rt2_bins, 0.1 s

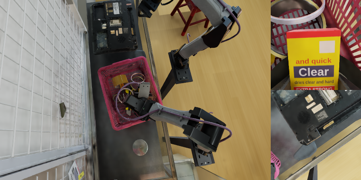R 193 -426 310, 39 -28 -88, -59 -81 -1, 90. L 253 -81 45, -11 -60 -79, -98 22 -3, 41. Camera 324 130 928, -4 -27 -96, -99 16 0

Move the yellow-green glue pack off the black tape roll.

0 128 128 128 128 128 128 0 128 128 137 128 128 128 255
